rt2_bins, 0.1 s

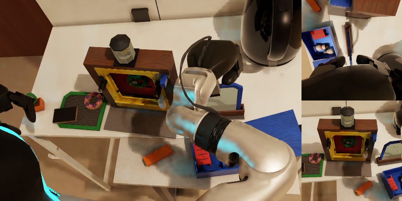R 364 -148 161, 9 -3 -100, 99 11 9, 24, tips -30 67 127, -26 98 121, -56 44 54. L 210 252 159, -15 -29 -94, 86 -51 3, 28, tips 7 67 131, 3 101 134, 43 41 59. Camera 22 -196 708, 44 27 -86, 21 -96 -20

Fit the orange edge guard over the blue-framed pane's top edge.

0 124 123 133 131 129 135 170 128 128 128 128 128 128 128 128 128 128 121 125 128 124 115 162 128 128 128 128 129 128 128 128 128
